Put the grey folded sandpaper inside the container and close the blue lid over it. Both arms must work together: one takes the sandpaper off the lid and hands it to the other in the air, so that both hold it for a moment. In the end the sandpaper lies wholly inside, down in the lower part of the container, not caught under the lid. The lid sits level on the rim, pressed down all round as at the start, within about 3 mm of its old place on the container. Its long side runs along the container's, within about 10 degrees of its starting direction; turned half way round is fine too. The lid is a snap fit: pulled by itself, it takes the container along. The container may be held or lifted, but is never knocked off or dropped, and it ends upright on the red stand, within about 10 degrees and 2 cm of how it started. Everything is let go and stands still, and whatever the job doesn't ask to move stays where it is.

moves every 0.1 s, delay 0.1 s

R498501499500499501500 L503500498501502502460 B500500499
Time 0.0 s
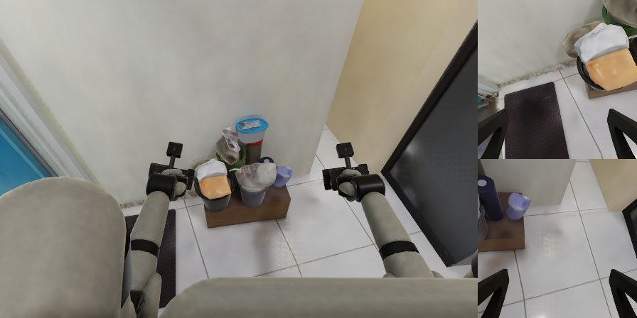C546 R589655384514566574598478502089e578603266 L446656382486566573598522499089e458603265

R498501499502498501500 L507503495501504504460
R493505496502495502500 L513503492503507508460
R490508493503493503500 L519509486503510511472
R486510492504490505500 L521511482504511512488
R483511491505489506500 L520510482504512513500e499506479
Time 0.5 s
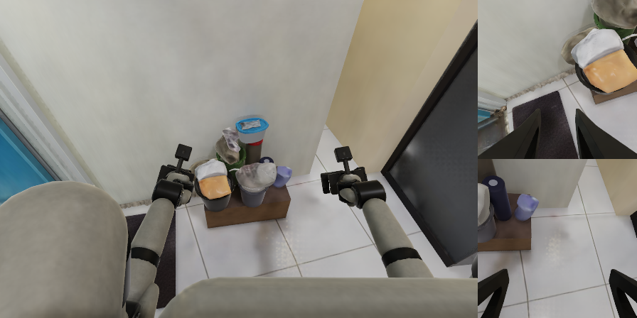C546 R585658382504564577598482510089e579603263 L453655381487559580593535489027e456604261

R482512490505488505500 L520508483504512514500e500506480
R481513489504488505500 L524509484504512513500
R482513489504488506500 L525508484505512513500
R484515489504489506500 L521507484505512513500
R484515488504489505500 L520508483505512513500
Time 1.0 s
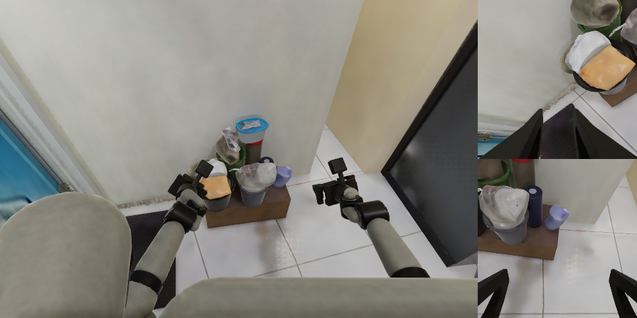C546 R577663378484557581596489527089e581604257 L463656376491549587580556477027e455605254

R482515488504489506500 L520508483505512514500e502503485
R483513489504489506500 L521509483504512514500e505505485
R483514489504489506500 L525512482503512512500
R483513489504488505500 L525508484505513512500
R483512490504489505500 L522507484505512513500
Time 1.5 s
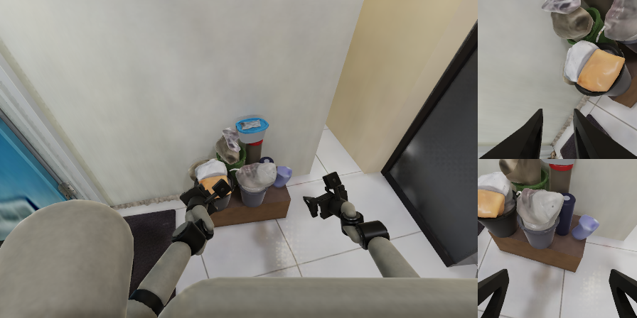C546 R567671371460548578588496547089e581605257 L476658369502538592556576467027e454606249

R483510493505489506500 L519507485505512514500e503503490
R482507495506488506500 L523506486505512513500e507504489
R483506496506488505500 L524508484504512512500
R484506496506489505500 L523508483505512512500
R485506497506490505500 L524506484505513513500e503501494
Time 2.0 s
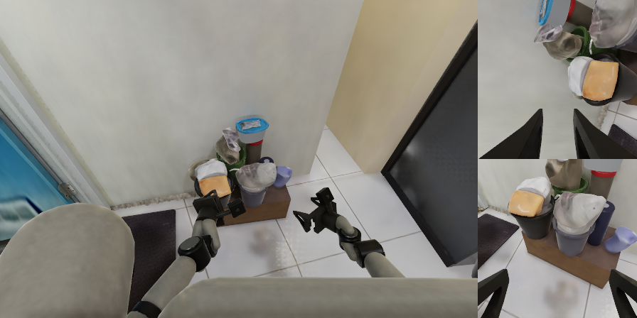C546 R558678365442539571578501563089e579604262 L485660364512531594531589467027e454606247

R484505498506490505500 L521506485505512513500e500511489
R482502500505490505500 L521505486505511511500
R487504502505492505500 L518509487504509510500
R492508498504493504500 L514514487502507509500
R497506500503496502500 L506512491501504505500e502511492
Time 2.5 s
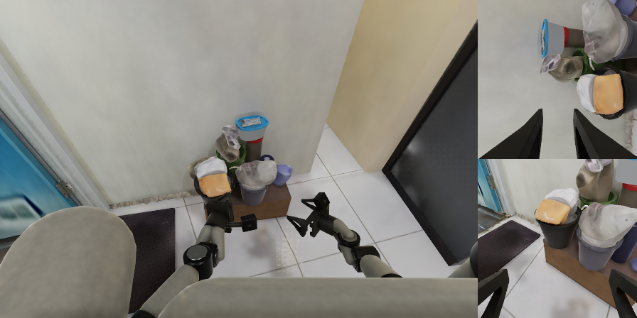C546 R547680360427528563566502575089e570603270 L492657358526526593504596472027e447607244

R493501503503497502500 L506507493501504504500e503511490
R491497506504497502500 L508507492500504503500
R495501502503497502500 L510506493501504503500
R497502501503497502500 L507508492501504504500
R497502500503497502500 L509507492501504504500
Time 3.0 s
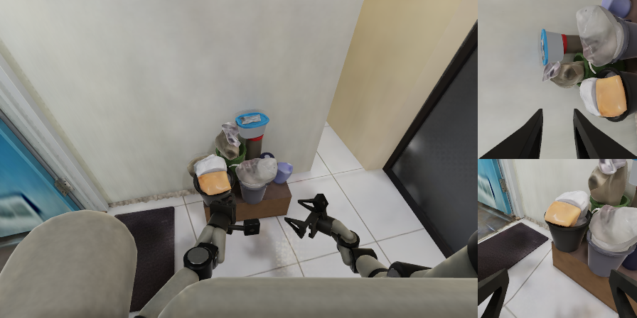C546 R547672358423525559561502579089e571596273 L498648354529525592496597475027e451601239

R497503500503497502500 L508507492501504504500e499512492
R498501501503498501500 L505508493500502503500e502510492
R501500503 L503508494
R503498503 L500506497
R502498503 L500504498
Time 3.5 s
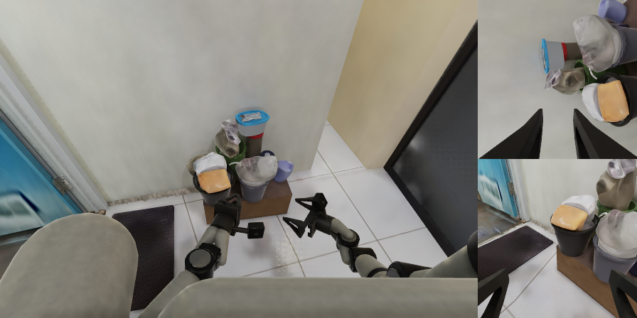C545 R548673359420522556558502581089e573600274 L504650354531525592492597477027e453604239

R502498502 L500504498
R502498502 L500504498
R502499502 L500504498
R502500501 L501503498
L501502499
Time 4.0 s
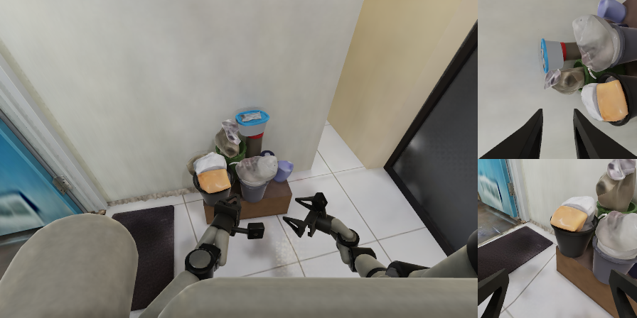C545 R548673359420522556558501582089e573600275 L504650353531525592492597476027e454604239

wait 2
B503496502
B507492505
B510488507
B512486507
B513485508
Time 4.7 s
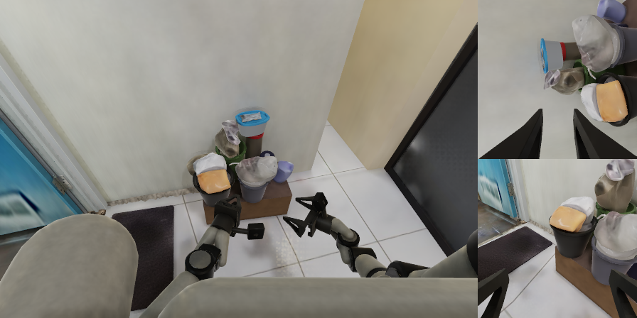C545 R548672360420521556558501582089e574600275 L504650354531525592492597476027e454604239

B513485508
B513485508
B513485508
B513485508
B513485508
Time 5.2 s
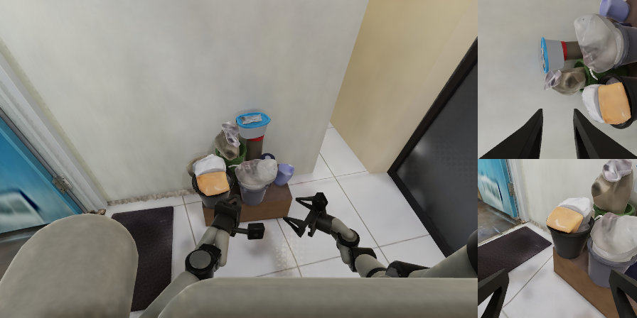C546 R549675358421521557559501581089e573602273 L504653353532525591492597476027e453607239

B514485508
B514486508
B514486508
B513485509
B513485509
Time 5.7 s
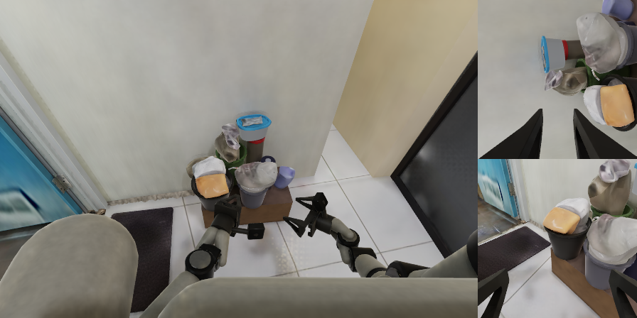C545 R546671362421521557559501581089e571599277 L502649357532525591492597476027e451603242

B513485509
B513485508
B513485508
B513485508
B513485508
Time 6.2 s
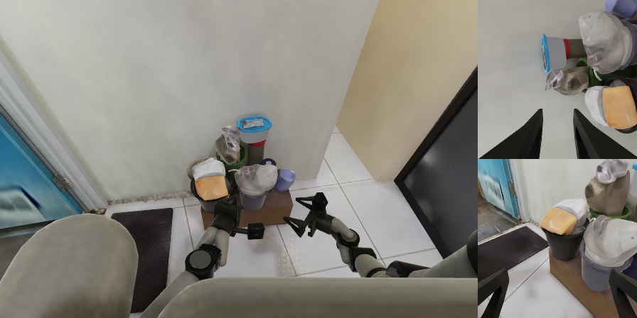C546 R544672360421521557558501581089e569600275 L499650354532525591492597476027e449604239

B513485508
B513485508
B513485508
B513485508
B513485508
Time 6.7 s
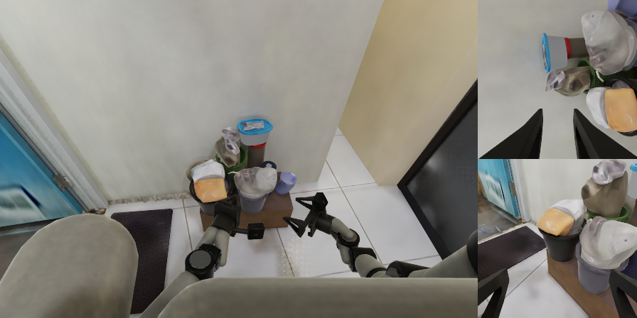C546 R543670357421521557559501581089e568598272 L499648352532525591492597476027e448602237

B513485508
B513485509
B513485509
B514485508
B514486508
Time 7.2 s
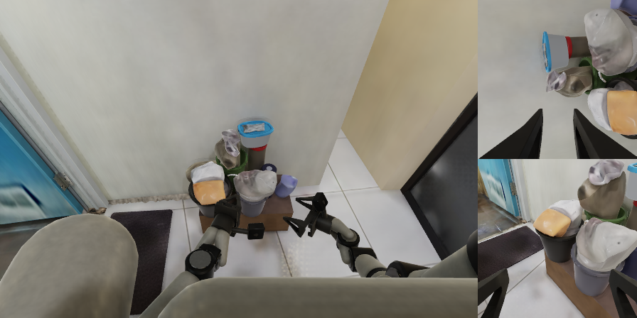C545 R542674364420521556558501582089e568601280 L498652358531525592492597476027e448606243

B514485508
B513485508
B513485508
B513485508
B513485508
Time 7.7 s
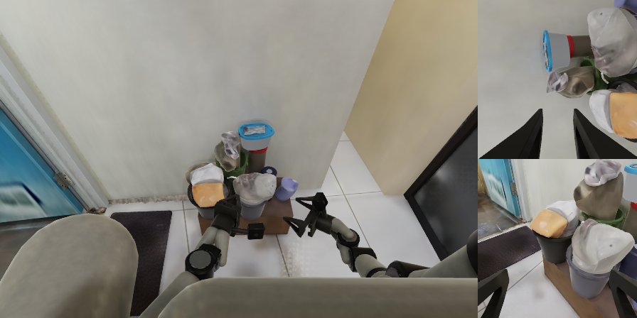C545 R544673363420521557558501581089e569600278 L499651357531525592492597476027e449605242

B513485508
B513485508
B513485508
B513485509
B513485509
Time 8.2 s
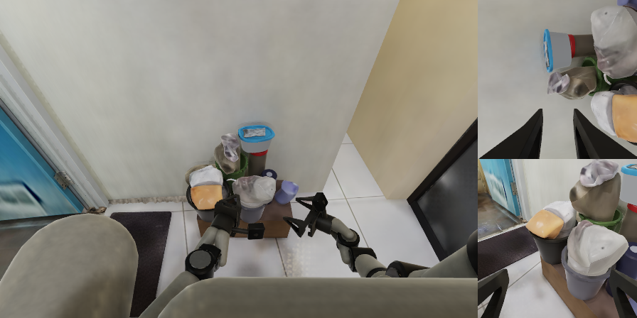C546 R547674362421521557558501581089e572601277 L503652356532525591492597476027e452606242

B513485509
B513485508
B513485508
B513485508
B513485508
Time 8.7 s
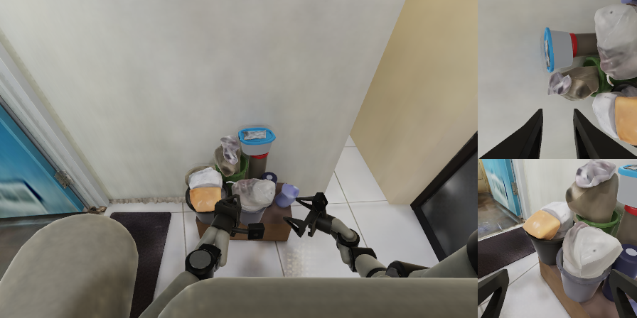C545 R542673360421521557559501581089e566600275 L497651355532525591492597476027e446605241

B513485508
B513485508
B513485508
B513485508
B513485508
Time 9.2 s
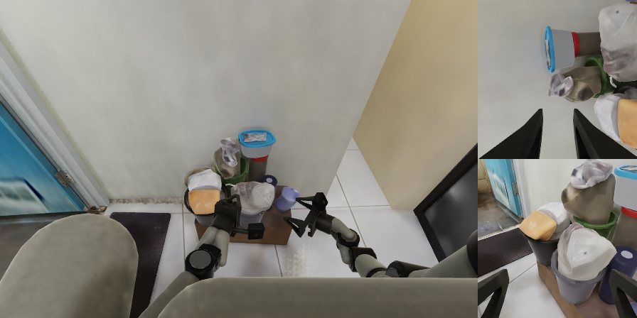C546 R544674358421521557558501581089e569602274 L500652353531525591492597476027e450606238

B513485508
B513485509
B513485509
B513485508
B513485508
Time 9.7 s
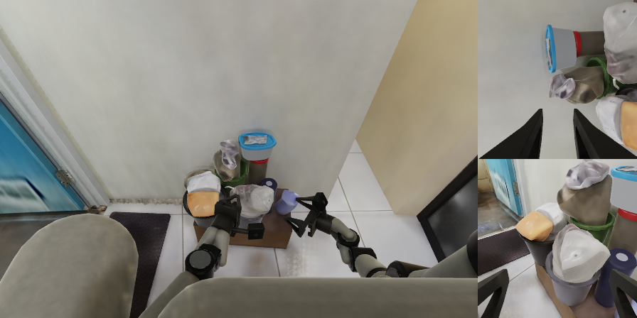C545 R545671361421521557559501581089e569599277 L500649356532525591492597476027e449603241

B513485508
B513485508
B513485508
B513485508
B513485508
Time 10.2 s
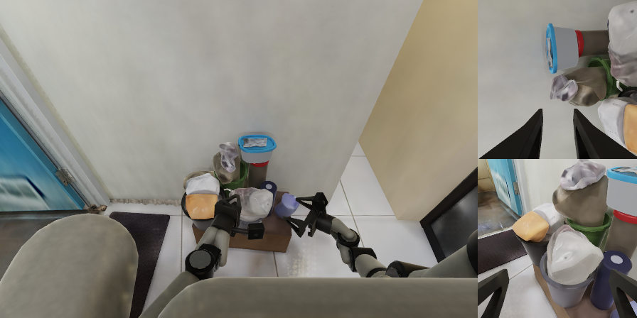C545 R545673359421521557559501581089e570600274 L501651353532525591492597476027e450605239

B513485509
B513485509
B513485508
B513485508
B513485508
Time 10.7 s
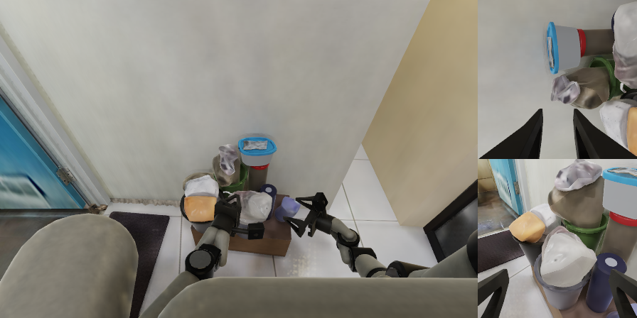C546 R545675360420521556558501582089e571602276 L501652354531525592492597476027e451607239

B513485508
B513485508
B513485508
B513485508
B513485508
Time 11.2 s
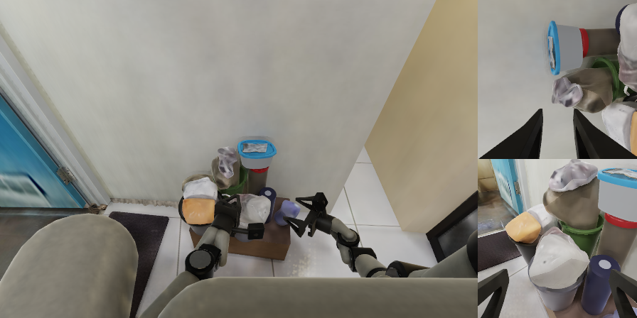C546 R546674362421521557559501581089e570601277 L501652356532525591492597476027e450606242

B513485509
B513485509
B513485508
B513485508
B513485508
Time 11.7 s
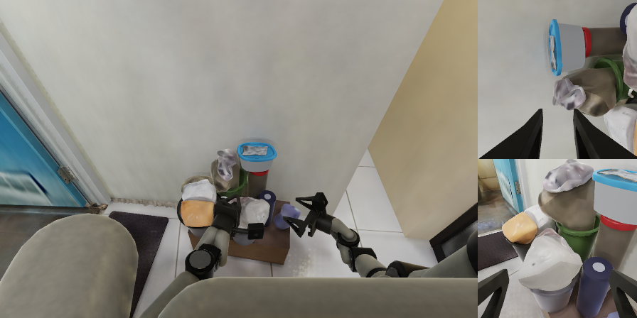C547 R546676360420521557558501581089e571604276 L502654355531525592492597476027e451608240

B513485508
B513485509
B513485508
B513484508
B513484508
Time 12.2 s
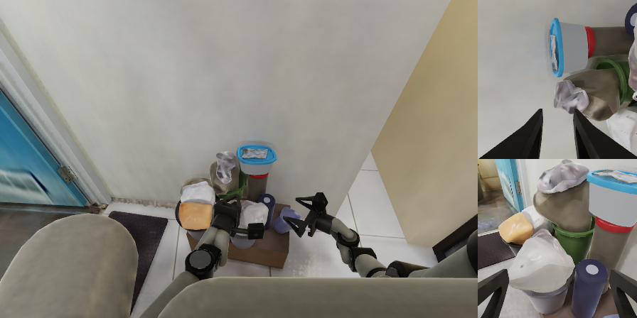C546 R544675361421521557559501581089e568603276 L499653355532525591492597476027e448607241

B513484508
B513485508
B513485508
B513485508
B512485509
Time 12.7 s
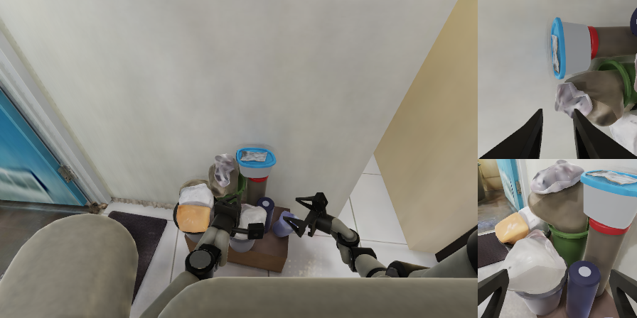C546 R545674361421521557559501581089e570601276 L501652355532525591492597476027e450606241

B512485509
B512485508
B513485508
B513485508
B513485508
